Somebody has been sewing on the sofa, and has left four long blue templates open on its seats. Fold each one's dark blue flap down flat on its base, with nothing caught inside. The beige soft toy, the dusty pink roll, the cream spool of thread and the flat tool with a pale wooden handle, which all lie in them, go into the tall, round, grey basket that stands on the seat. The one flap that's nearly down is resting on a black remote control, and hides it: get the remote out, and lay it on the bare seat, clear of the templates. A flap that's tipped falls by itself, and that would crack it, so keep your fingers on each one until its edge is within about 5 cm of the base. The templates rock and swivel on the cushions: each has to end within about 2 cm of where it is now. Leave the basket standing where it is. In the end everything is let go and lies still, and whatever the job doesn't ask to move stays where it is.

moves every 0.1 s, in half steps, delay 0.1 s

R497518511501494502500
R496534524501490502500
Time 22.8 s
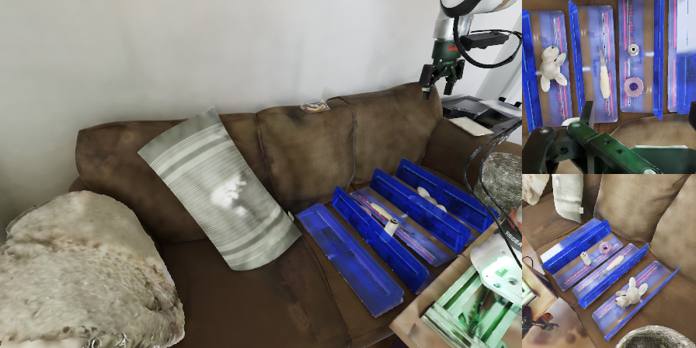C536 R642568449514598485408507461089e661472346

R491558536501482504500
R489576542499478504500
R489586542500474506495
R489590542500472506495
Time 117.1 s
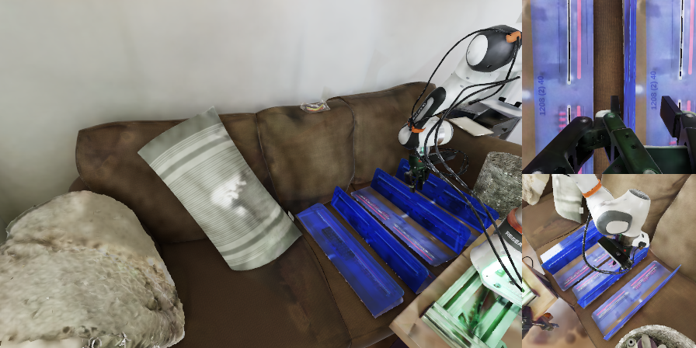C536 R683680470517594469409502458044e659524420

R508552490
R508544490504500499500
R505528495504502501460
R502514501504502501460
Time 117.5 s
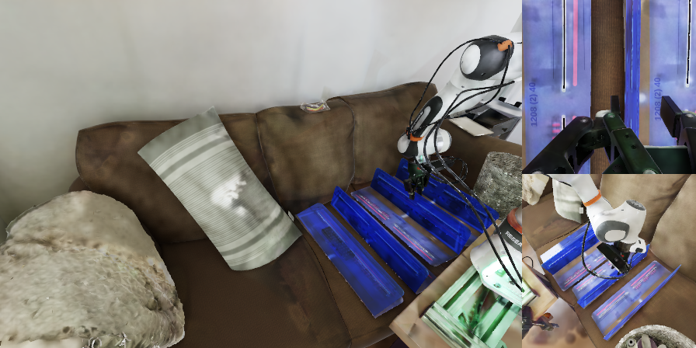C536 R684687468518593469410503457042e659529422

R502506506504500501460
R500502508504500501469
R500502506504500501480
R499502504504500501491
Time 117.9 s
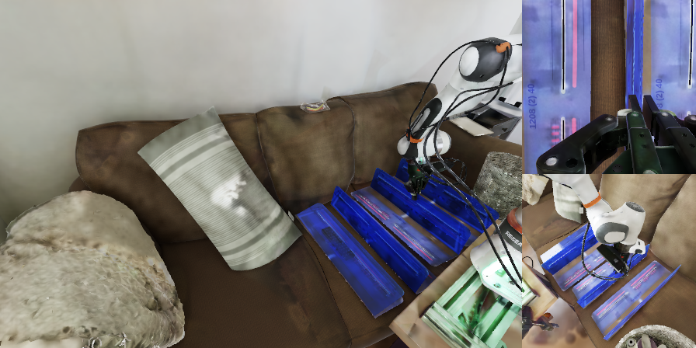C536 R684688467518593469410503457007e659530423

hold
hold
hold
hold
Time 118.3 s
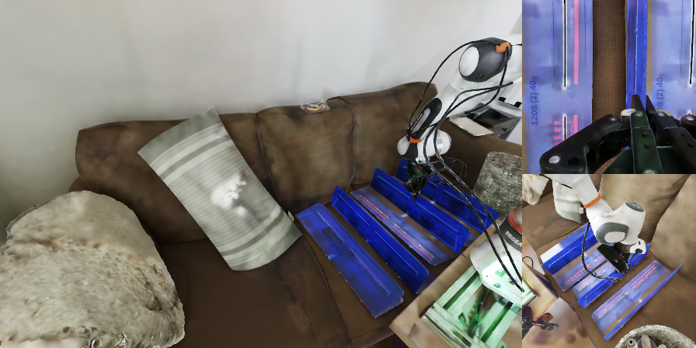C536 R684688468518594470410504457004e659530423

R501502496
R501500496
R500500494
R493496488504500493496
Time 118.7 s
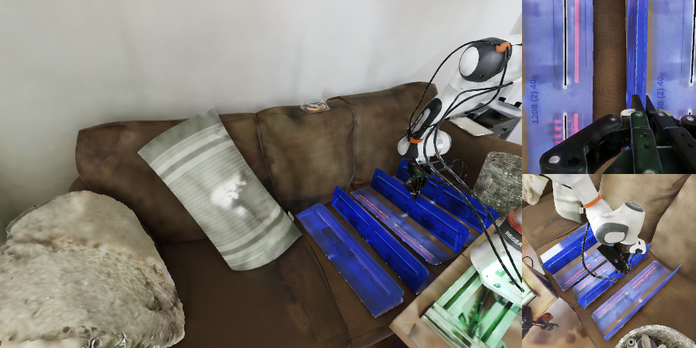C536 R684688469518594471410504457004e658530423

R487490481508500483496
R479490475510498477496
R471490470511498470496
R469494471512498468496
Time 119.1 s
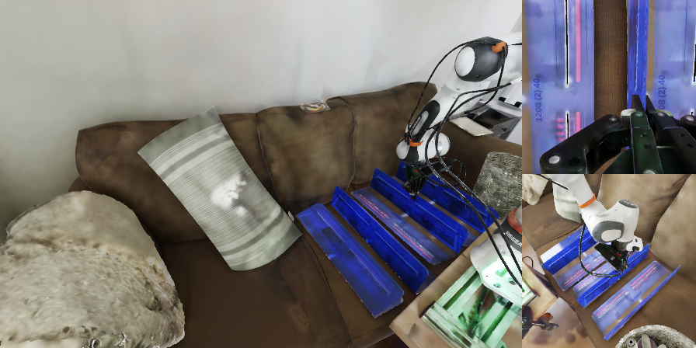C536 R683689468524594476410512458004e653529422

R470496473512498466496
R473500478512498466496
R479502485512498466496
R483506490513498465496
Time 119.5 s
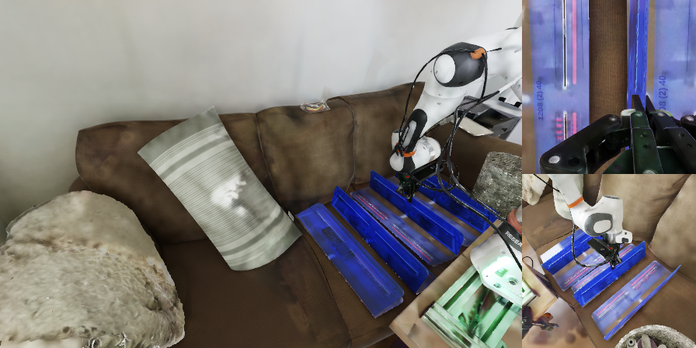C536 R677690464538591482414529459004e637531420

R485508492514496467496
R493504496510498475496
R493506498508498477496
R496506499507498480496
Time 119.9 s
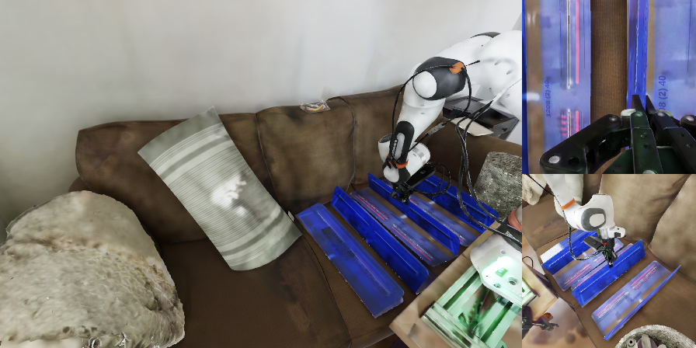C536 R673691462551585488419543460004e623536416

R494506502507498480496
R494504500507498480496
R492504500509498479496
R491502498507498480496
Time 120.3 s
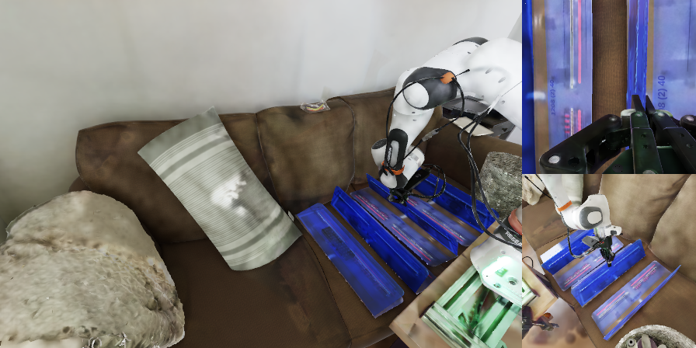C536 R672692461557581492423551462004e615540412

R492500500506498482496
R496498501502500485496
R499496504501500489496
R502494506500500492496
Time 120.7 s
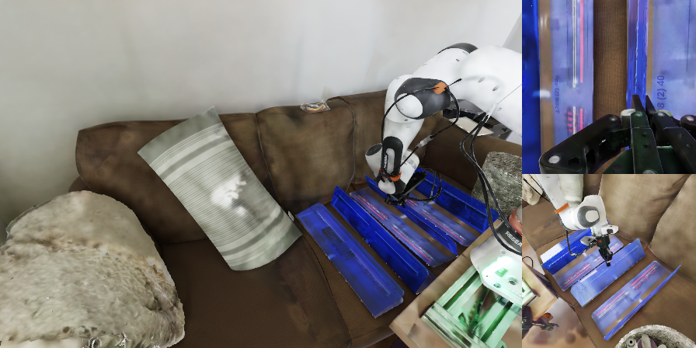C536 R670693460562578495427557463004e610543409

R504494507498502494496
R504494507498502494496
R504494507498502494496
R503494505
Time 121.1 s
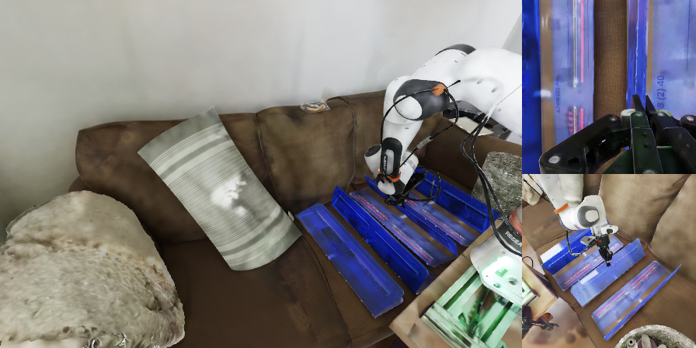C536 R670693461563577495427557463004e609544408

R501494504
R501494502
R500496500
hold
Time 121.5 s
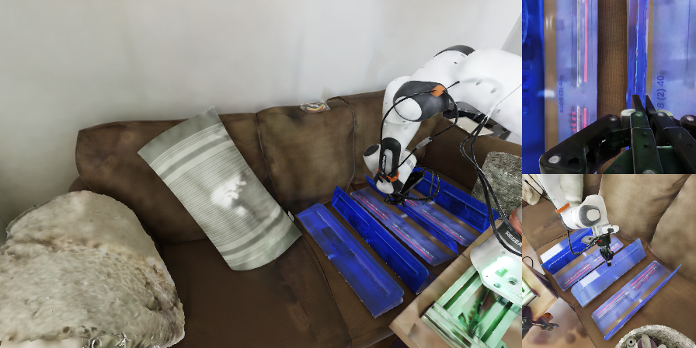C536 R671693462565576495428558463004e609544409

hold
hold
hold
hold
hold
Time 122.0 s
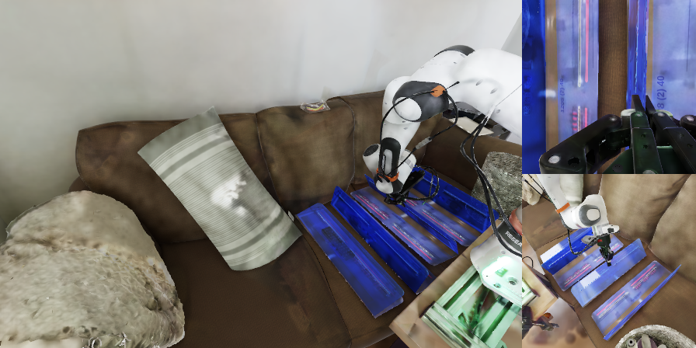C536 R671693462565576495428559463004e609544408

R501498496500496500496
R501498496500492500496
R501500496500492500496
R501502496501494502496
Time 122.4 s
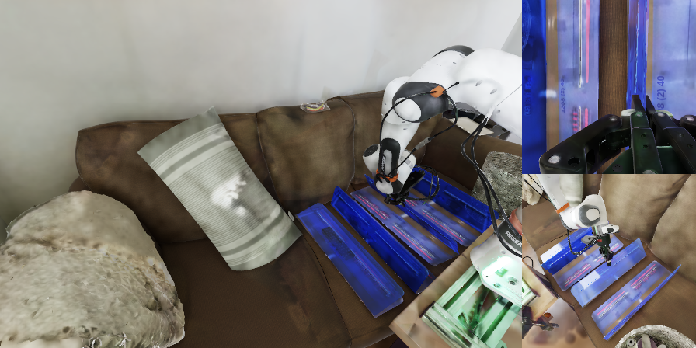C536 R671693461565575495429559462004e608545408

R499502498499496502514
R500502500499496502512
R501502502501496504511
hold
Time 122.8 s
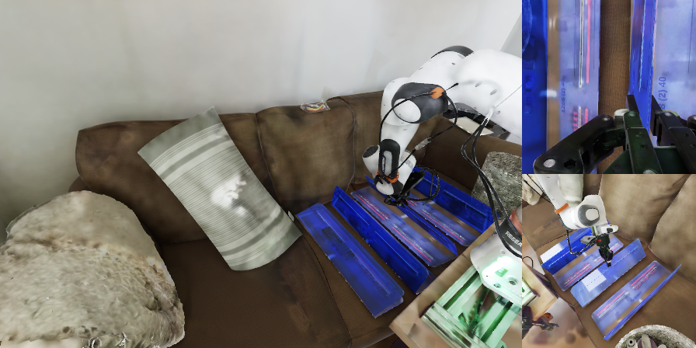C536 R671693461566575495429560462015e607545407

hold
hold
hold
hold
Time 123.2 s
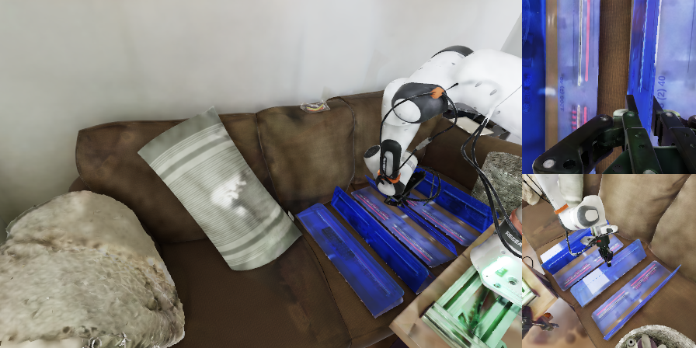C536 R671693461565576497429559461016e607545407

hold
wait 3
R491514498
R484530494
R475546490498502501508
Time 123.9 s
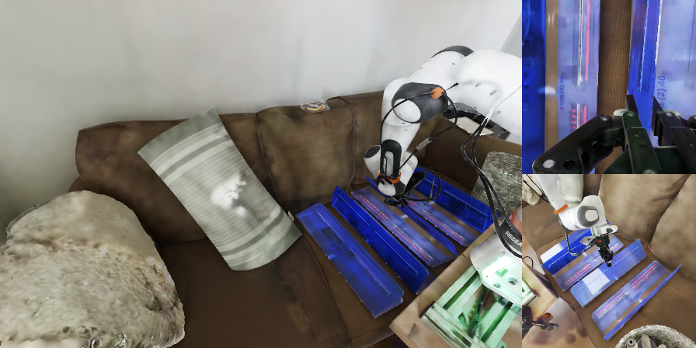C536 R671693461565576497429559460016e607545407

R468560488500502500508
R468572488499502498513
R470576489501504498507
R474578488501504498512
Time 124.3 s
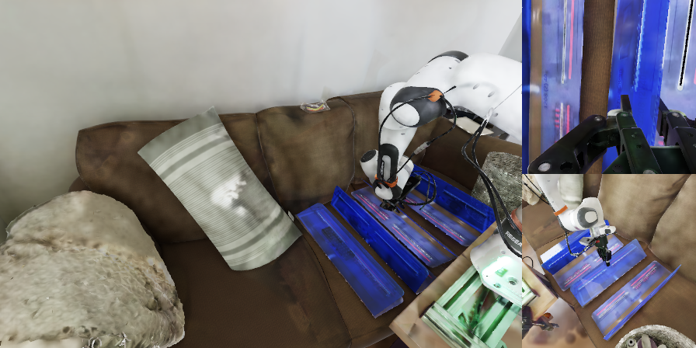C536 R666699459564577497429557458028e607548407

R478574489503506497506
R485562492503506495500
R482546488503506495504
R480532487503506495500
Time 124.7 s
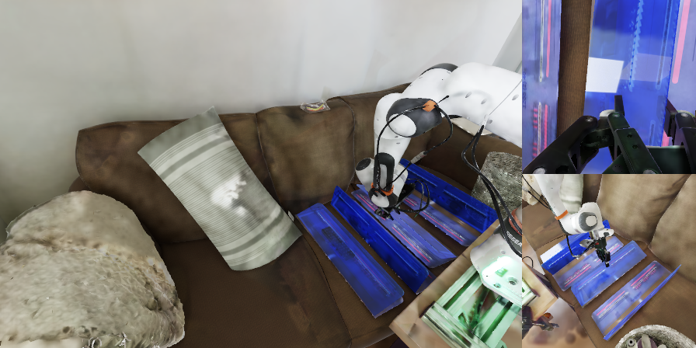C536 R663707457564577498429557458037e606555407

R477522483501506496500
R479514483501506496500
R479512483501508496500
R481510482503508495500
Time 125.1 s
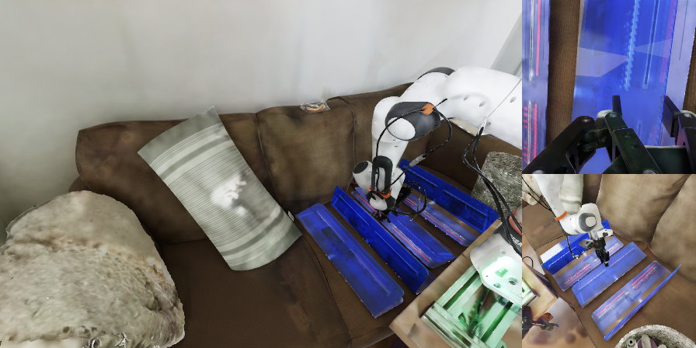C536 R660709456563577498429557458041e605556406

R479510483503508495500
R478510481503508495500
R483508482501508496500
R490508484501506496500
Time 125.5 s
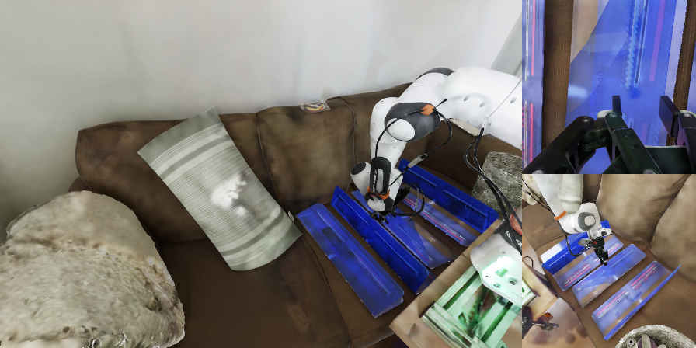C536 R658710455563577498429557458041e604556405

R494508487501506496500
R497506488501508496500
R497506488501508496500
R497506488501508496500
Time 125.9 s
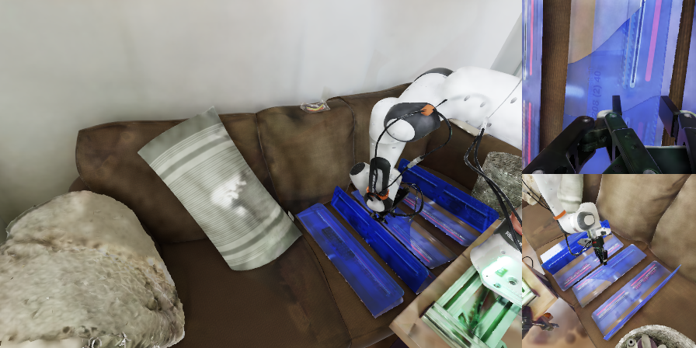C536 R657710454564577498429557458041e604556405

R496508493501506496500
R497508497
R498506501
R501506502
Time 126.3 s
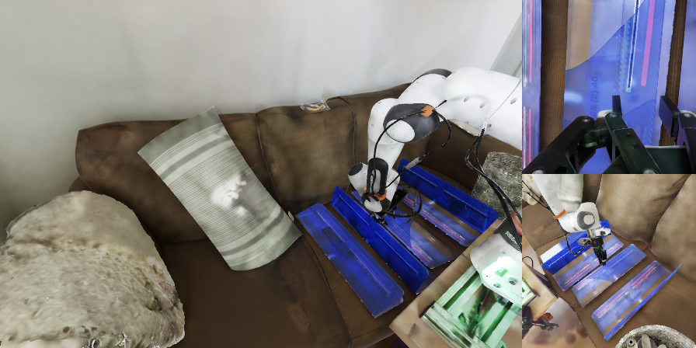C536 R657710453565576496429558460041e603557404

R503504503
R503500503
R503498503
R503498503
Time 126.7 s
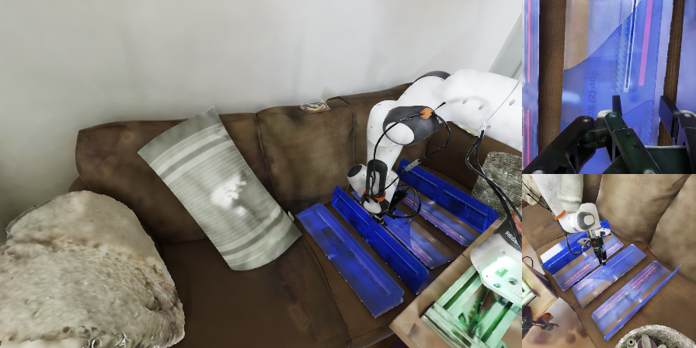C536 R657711453565576496429559461041e603558404

R503496503
R502498501
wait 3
R501474498
R503448495499500502500
R522426506498500507500
R537408515495500512500
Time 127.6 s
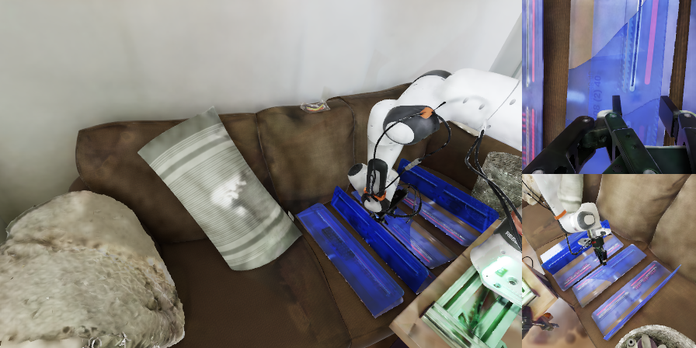C536 R658709454566575496429559461041e603557404

R553414527493498519500
R562426531492500523500
R568438536490500523500
R568446538490498523500
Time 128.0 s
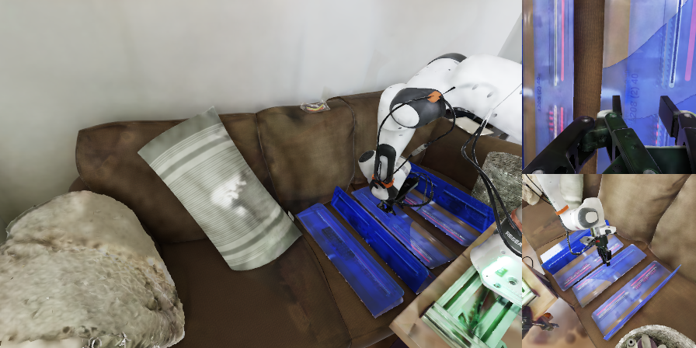C536 R666699459562578494426555461041e609547409

R562450539490498523500
R554454539490496525500
R548456541492496525500
R547458545492496525500
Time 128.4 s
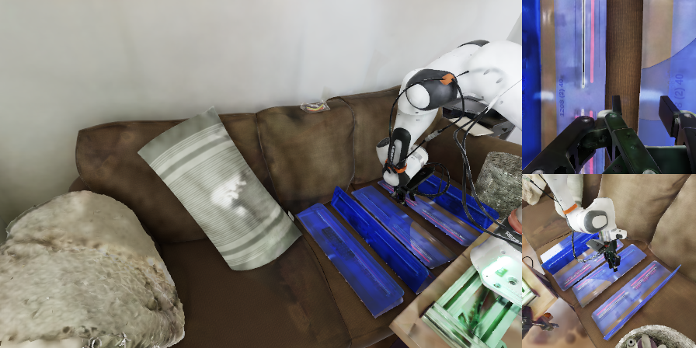C536 R680692466555583489421547460041e623540416

R548458549492496525500
R550458549492496525500
R552456548492496523500
R555454550491496521500
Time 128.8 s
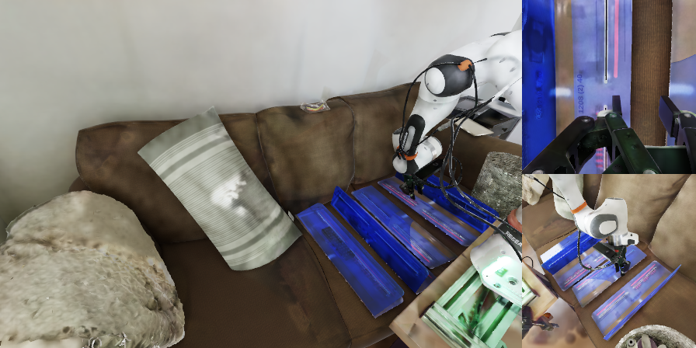C536 R690687473546588487417538459041e637535421

R555454550491496521500
R555456550491496521500
R555458551493498520500
R555460551493498520500
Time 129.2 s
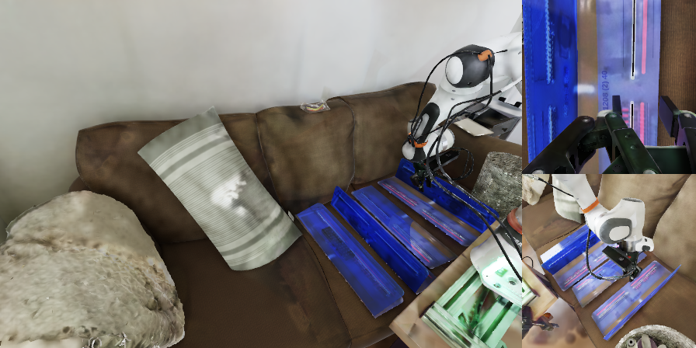C536 R701681480539591483414529458041e652531422

R556462553494498522500
R556464553494498522500
R554466554494498522500
R549468551493498520500
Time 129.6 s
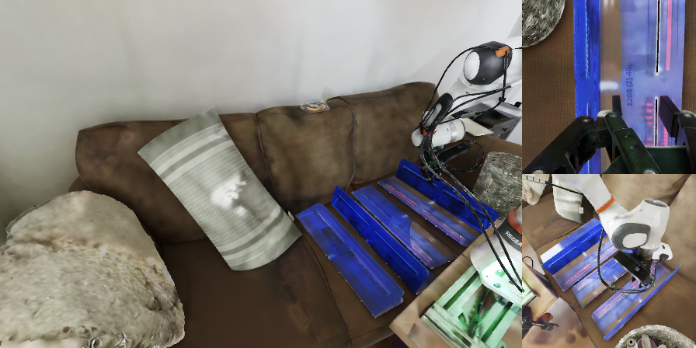C536 R712676487531593480411520458041e664531422

R535478545496498516500
R529488538497496513500
R521496532497496511500
R517500526497496511500
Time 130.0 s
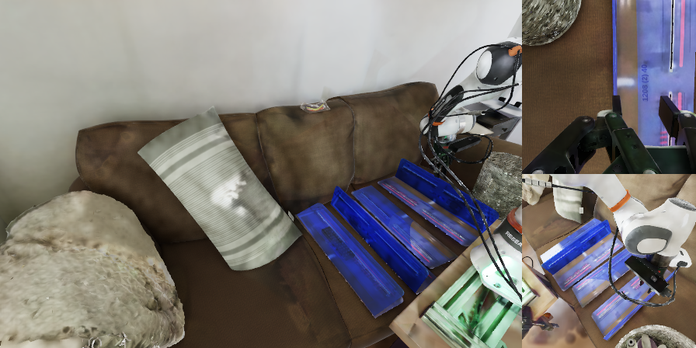C536 R720670492524594477410513459041e672531422

R517502524498496509500
R516502523498498509500
R509504518500498506500
R505508511500498506500
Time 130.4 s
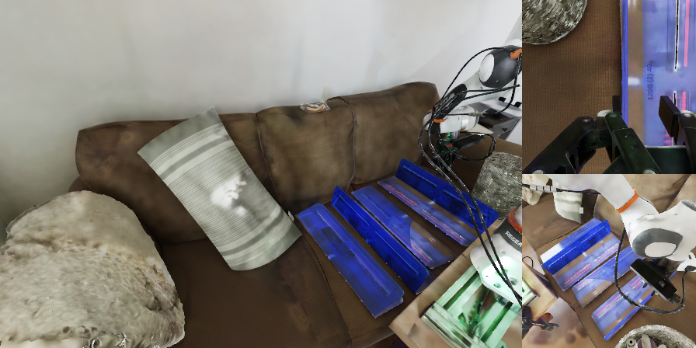C536 R723669494521595475410509458041e675534422

R503514505500496506500
R504518501500496506500
R506518500502496506500
R504514501
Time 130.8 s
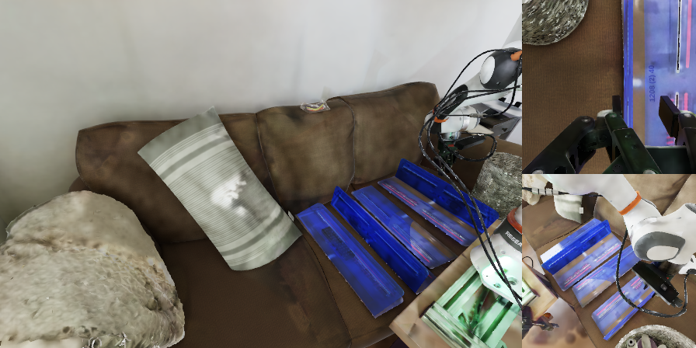C536 R725670494520595475409508458041e677535422

R500510506
R496508509
R495506512
R495506512
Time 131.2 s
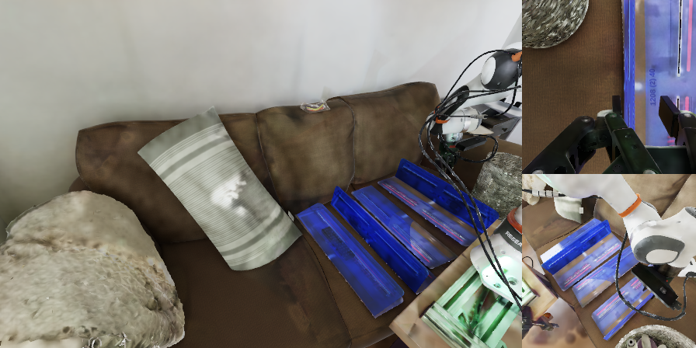C536 R725671493519595474409507458041e678535422

R495506512
R497506511
R500506508
R501504504
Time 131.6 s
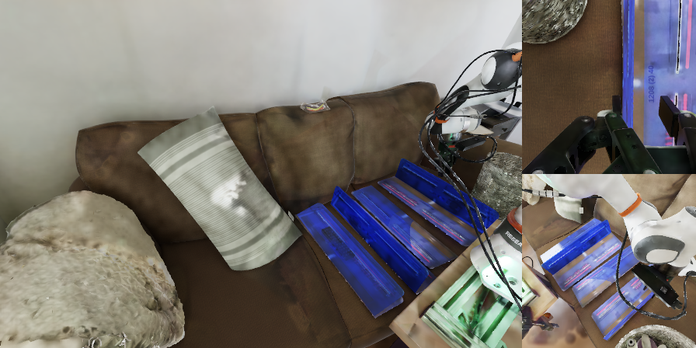C536 R725671494518595475410506457041e678536422

hold
hold
hold
hold
